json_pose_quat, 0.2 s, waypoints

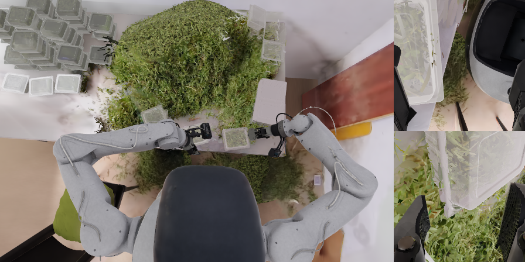R 380 -248 82, -13 70 -70, -13 69 71, 55. L 306 26 121, -3 -45 -89, -94 -29 17, 74. Camera 181 9 1135, 19 2 -98, 7 -100 -1
{"right": {"position": [0.380, -0.248, 0.082], "rotation": [0.034, 0.087, -0.919, -0.383], "gripper": 0.055}, "left": {"position": [0.306, 0.026, 0.121], "rotation": [0.195, 0.795, -0.561, 0.121], "gripper": 0.074}}

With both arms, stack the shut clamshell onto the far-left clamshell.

{"right": {"rotation": [0.034, 0.087, -0.919, -0.382], "gripper": 0.056}, "left": {"position": [0.307, 0.025, 0.122], "rotation": [0.193, 0.790, -0.568, 0.128], "gripper": 0.075}}
